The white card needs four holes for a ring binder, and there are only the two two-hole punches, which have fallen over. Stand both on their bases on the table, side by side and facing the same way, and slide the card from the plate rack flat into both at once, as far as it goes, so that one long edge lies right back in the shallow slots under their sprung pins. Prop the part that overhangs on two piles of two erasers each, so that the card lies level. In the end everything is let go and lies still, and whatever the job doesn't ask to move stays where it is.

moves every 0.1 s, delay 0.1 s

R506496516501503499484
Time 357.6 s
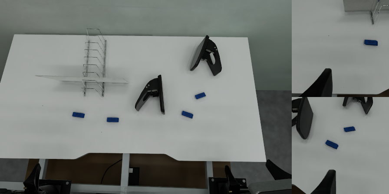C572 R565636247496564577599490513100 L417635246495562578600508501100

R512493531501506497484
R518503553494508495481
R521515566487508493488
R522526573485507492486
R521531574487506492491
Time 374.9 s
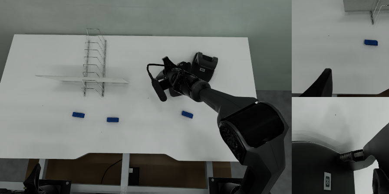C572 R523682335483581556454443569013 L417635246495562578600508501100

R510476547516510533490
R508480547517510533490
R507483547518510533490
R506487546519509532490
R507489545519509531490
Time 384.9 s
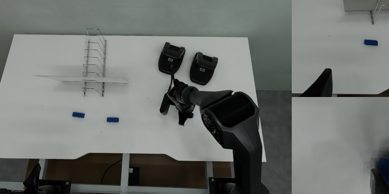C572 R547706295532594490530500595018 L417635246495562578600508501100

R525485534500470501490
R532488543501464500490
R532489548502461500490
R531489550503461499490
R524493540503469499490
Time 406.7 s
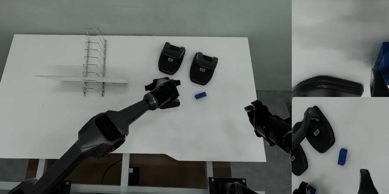C572 R585657286502583556549548427039 L517705332494587550401502485018

hold
hold
L500501500500500500518
L500501500500500500518
L500492500500500500517
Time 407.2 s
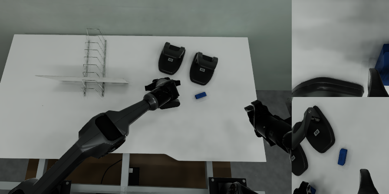C572 R585657286502583556549548427039 L517705332494587550401502485022

L500482500500500500506
L499467500
L499454500
L492441502499494495500
L486433505499489490500
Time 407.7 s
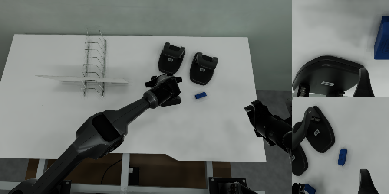C572 R585657286502583556549548427039 L517695333495586551401503485039

L475428508498483485500
L467427509498479482500
L456431505496476480500
L450436501495475479500
L442444494494473480505
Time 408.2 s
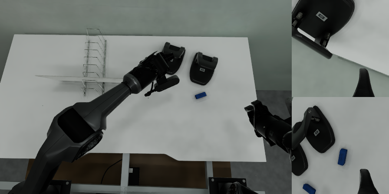C572 R585657286502583556549548427039 L506666338501586550410523462039

L438450490494472480505
L434462484493471481500
L432470480492470482500
L429482475490469483500
L428491471490469484500
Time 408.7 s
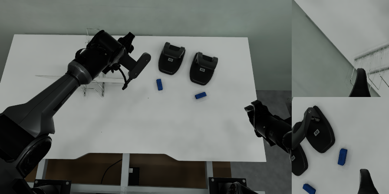C572 R585657286502583556549548427039 L477649334502590544441537428043

L429501468489468486500
L430508466489468487500
L439511469490470489500
L448513472491473490500
L471508482495483493500
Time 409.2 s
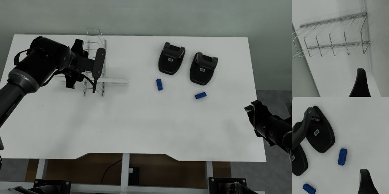C572 R585657286502583556549548427039 L446650322499595531483530406043

L489503490498492495500
L501498495500497497500
L504497497500498497500
L504498497
L503498497
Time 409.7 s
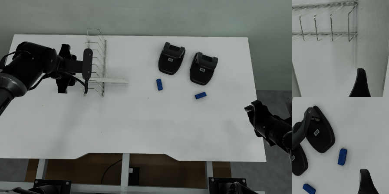C572 R585657286502583556549548427039 L441652319499596528494528404043

L502499497
L502499498
hold
hold
hold
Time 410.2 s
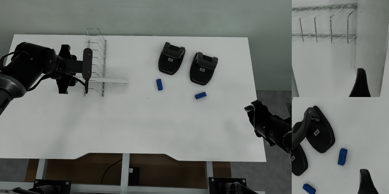C572 R585657286502583556549548427039 L441651319501596528496528404043

L500510503
L500520507
L500525509
L501527509
L500524508
L499520508
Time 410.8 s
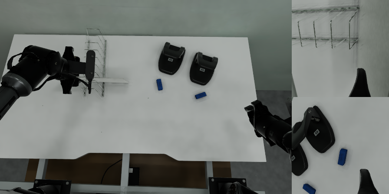C572 R585657286502583556549548427039 L442657321501596529495529404043

L499515506
L499511504
L499508502
L499506501
L499506501
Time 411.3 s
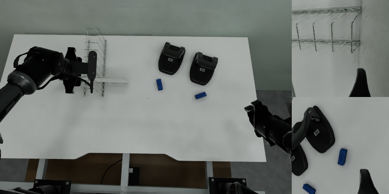C572 R585657286502583556549548427039 L442661322501596529496529404043

L499506501
L499506500
L499504500
L499502500
hold
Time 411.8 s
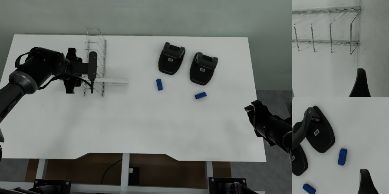C572 R585657286502583556549548427039 L442662322501596528496528404043

L499501500500501501460
L499500500500501501460
L499500500500501501471
L499500500500501501490
hold
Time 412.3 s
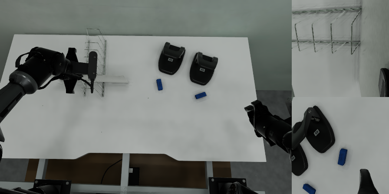C572 R585657286502583556549548427039 L442662323501596528496528404003

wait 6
L500494499
L500488499
L500479499
L500472499
L501464501
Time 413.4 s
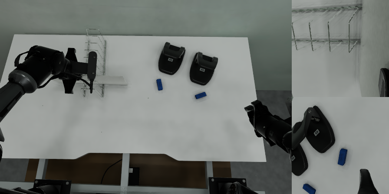C572 R585657286502583556549548427039 L441661321500597525495525403003

L502458502503499498498
L503455502504500498498
L503453500505500498498
L505451497506500498498
L506450495507500498498
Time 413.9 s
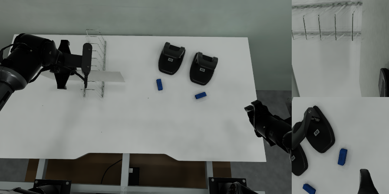C572 R585657286502583556549548427039 L441650321499597525495525403003

L514452492508500498498
L520455490509500497498
L517467494508500497498
L510478498506499497498
L505485502505499498498
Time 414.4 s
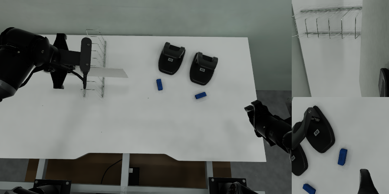C572 R585657286502583556549548427039 L445635317500595530494530405003

L504487502504499498498
L504487502504499498498
L504487502504499498498
L504489502504500498498
L503493502
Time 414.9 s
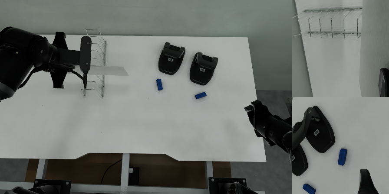C572 R585657286502583556549548427039 L445634317500595532495532405003

L502496502
L501498502
hold
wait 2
L519496500504503501498
L537493499508505502498
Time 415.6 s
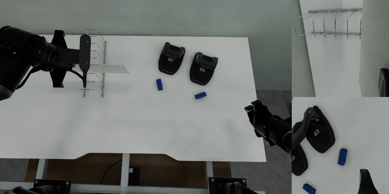C572 R585657286502583556549548427039 L446632317501594534495534406003

L556500497510507504498
L564508497511507506498
L566519497511506507498
L566530498511506508498
L564536498513505506498
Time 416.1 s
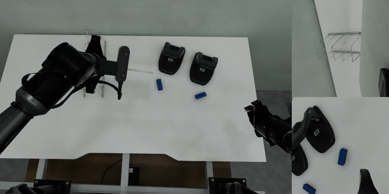C572 R585657286502583556549548427039 L471632316500587548483548414003

L563538499514505505498
L562540499515505503498
L561541500516505501498
L559543500516506497498
L559545500516507494498
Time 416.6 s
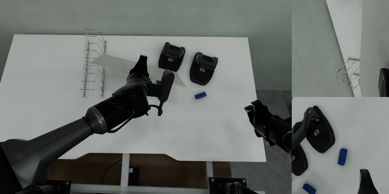C572 R585657286502583556549548427039 L498646315502575566474564428003

L556545501513508491498
L553545501511509489498
L545542502507508488498
L538539503505507489498
L532533505503505493498
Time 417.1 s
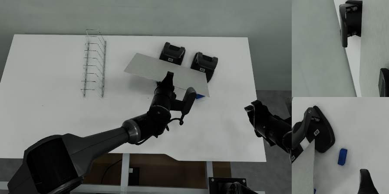C572 R585657286502583556549548427039 L521663315522561576477579443003

L529526507503503495498
L527520508504501497498
L525518508504499498498
L515512506503499500498
L505507504502498501498
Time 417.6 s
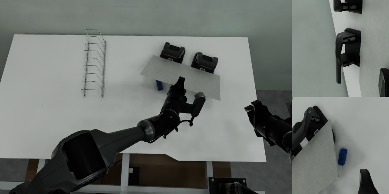C572 R585657286502583556549548427039 L533672317530558576481582446003

L497502504502498502498
L495501504502497502498
L494502504502497502498
L494502504502498502498
L495502502
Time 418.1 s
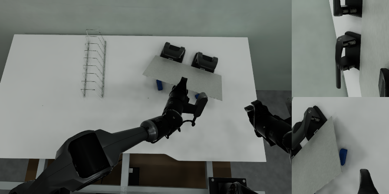C572 R585657286502583556549548427039 L535674317530557577481582447003

L497501501
L498502501
L498502500
L499502500
hold
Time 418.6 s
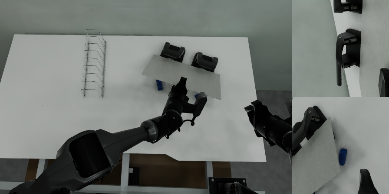C572 R585657286502583556549548427039 L534674318529556578481583447003

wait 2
L501505504
L503508508
L505509512
L507507514
L505502511
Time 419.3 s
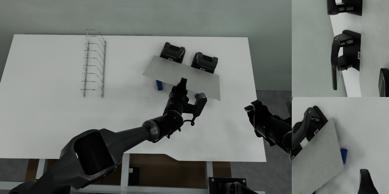C572 R585657286502583556549548427039 L535677319528556578480583448003

L503502507
L502501504
L502501503
L502501502
L502501502
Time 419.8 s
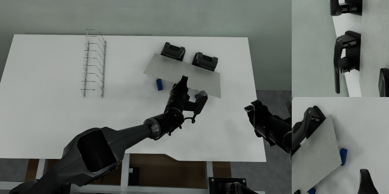C572 R585657286502583556549548427039 L536678321528556578480583448003

L501501501
hold
L500508499499500500514
L500515497498499500514
L499525494496499501519
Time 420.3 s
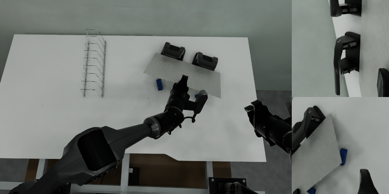C572 R585657286502583556549548427039 L536679321529556578480583448010

L498530492495499501510
L498533492492500502513
L498534492490500502509
L498533493488500503511
L499530495487500504507
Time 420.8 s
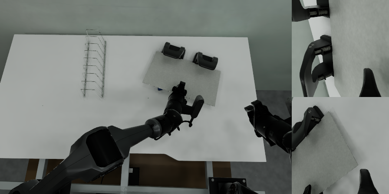C572 R585657286502583556549548427039 L535691318527564572476577440033

L499525498485499505508
L500522498484500505505
L500518498483500506505
L499515498482500507500
L497510498486500506500
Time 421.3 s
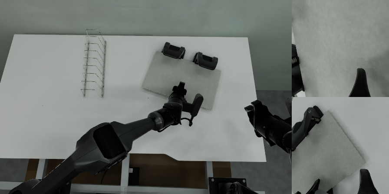C572 R585657286502583556549548427039 L536701318521579557472561426044

L497506497491500504500
L498503500495500502500
L499503502497500502500
L500503503497500501500
L500502504497499501500
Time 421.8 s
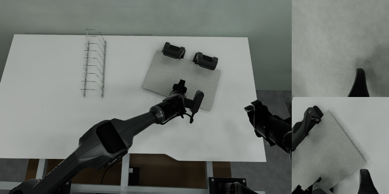C572 R585657286502583556549548427039 L535703318518586548469551420045

L501501506
L501501507498499501500
L501500509
L501498510498500500500
L500498509
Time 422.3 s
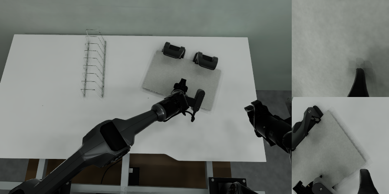C572 R585657286502583556549548427039 L536704319516588545469547418045

L499497508
L499496507
L499496508
L499496508
L499496507
L499496507
L500496506
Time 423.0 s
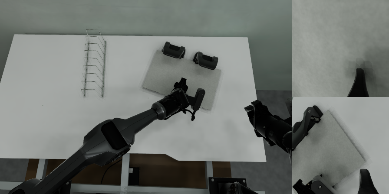C572 R585657286502583556549548427039 L536705319515589543468545417045

L500497505
L501497504
L502497502
L502498500
L502498500
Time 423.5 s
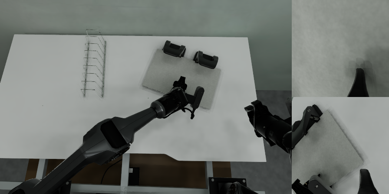C572 R585657286502583556549548427039 L536704321516589543469546417045

L502498500
L502499499
L501499499
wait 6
L499501494
L497502489
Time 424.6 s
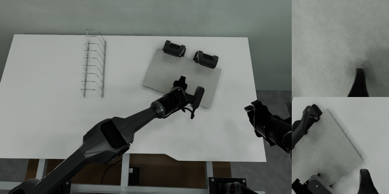C572 R585657286502583556549548427039 L536704321516588544469547417045

L493494479
L489488471
L477477462496503504500
L466471457494508506500
L449473456491512507500
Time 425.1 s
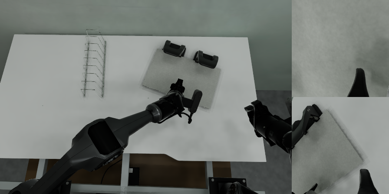C572 R585657286502583556549548427039 L531696315517588544468547418045

L438476457490515508500
L431482458489514506500
L426485461490513505500
L425487461492511503500
L425488461494510502500
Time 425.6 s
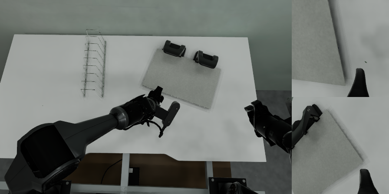C572 R585657286502583556549548427039 L506683299520593532450538422045

L425491461496508501500
L424493462497506500500
L424497463499504500500
L423501464500502501500
L431506468501500501500
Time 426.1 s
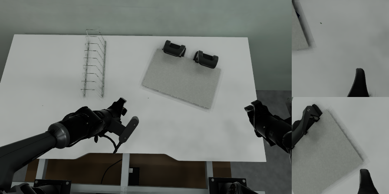C572 R585657286502583556549548427039 L475675287525592530443539427045

L439509471501498502500
L462509480
L482508486497499501500
L494507490496500501500
L497507490495500501500
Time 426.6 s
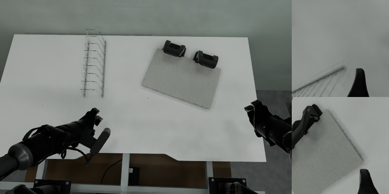C572 R585657286502583556549548427039 L457675281524590535444543429045

L497507490495500501500
L497508490495500501500
L498507490495500501500
L498506492496500501500
L499504495497500501500
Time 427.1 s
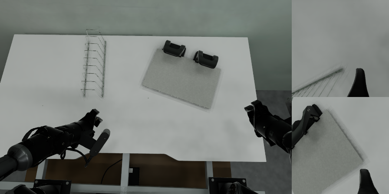C572 R585657286502583556549548427039 L457676279524591534444542428045

L500503497
L500502498
hold
hold
hold
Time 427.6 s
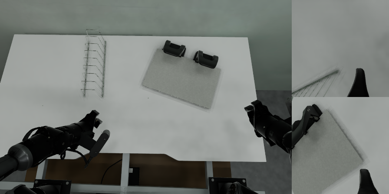C572 R585657286502583556549548427039 L456677278524592532444540427045

hold
hold
hold
hold
hold
hold
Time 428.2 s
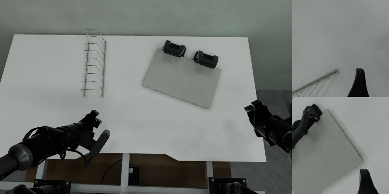C572 R585657286502583556549548427039 L456677278524592532444540427045

hold
hold
hold
hold
hold
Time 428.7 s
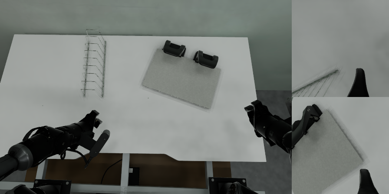C572 R585657286502583556549548427039 L456677278524592532444540427045

hold
hold
hold
hold
hold
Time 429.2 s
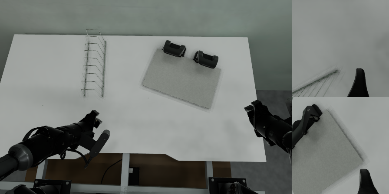C572 R585657286502583556549548427039 L456677278524592532444540427045

done
